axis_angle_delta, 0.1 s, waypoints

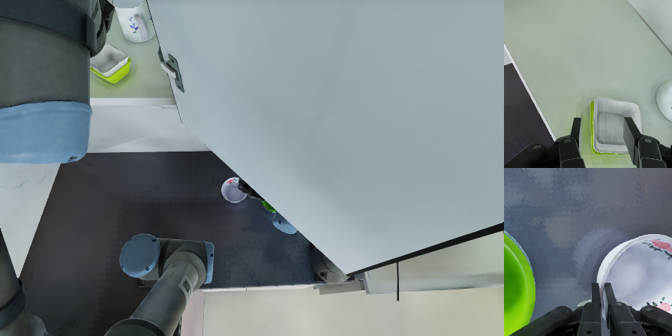R 267 -9 45, 4 35 -94, 11 93 35, 6. L 234 267 687, 55 41 -73, 79 -53 31, 40. Camera -152 4 975, 49 -3 -87, -3 -100 2

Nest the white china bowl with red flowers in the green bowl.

right position: 0.0 0.1 1.5; rotation: 0.68 -0.73 0.01 0.8; gripper: 0.0
left position: 0.1 -0.1 0.0; rotation: 0.09 -0.71 0.70 0.3
